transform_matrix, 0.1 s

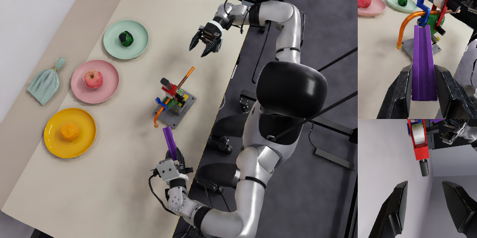R 284 -139 231, 21 98 -6, -96 22 18, 43. L 228 176 146, 49 -80 -35, -74 -59 33, 25. Camera 153 304 972, 12 -27 -96, -91 -40 0
right matrix: -0.191 -0.959 0.212 0.284 -0.018 0.219 0.976 -0.139 -0.981 0.182 -0.059 0.231; gripper: 0.043
left matrix: 0.471 -0.737 0.486 0.228 -0.101 -0.592 -0.800 0.176 0.877 0.327 -0.353 0.146; gripper: 0.025

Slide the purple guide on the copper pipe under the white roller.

right matrix: -0.258 -0.939 0.227 0.269 0.084 0.213 0.974 -0.117 -0.962 0.270 0.024 0.228
left matrix: 0.494 -0.777 0.391 0.219 -0.071 -0.484 -0.872 0.149 0.867 0.403 -0.294 0.161; gripper: 0.000
